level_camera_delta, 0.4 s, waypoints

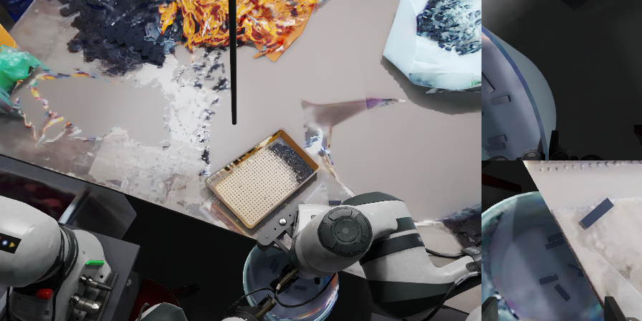R 129 825 92, -5 100 -2, 75 5 66, 89. L 50 905 2, 25 94 23, -68 34 -65, 5. Camera 851, 1 92 39, 100 -1 0

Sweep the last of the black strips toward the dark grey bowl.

R529488554498515499500 L489500504500500500495
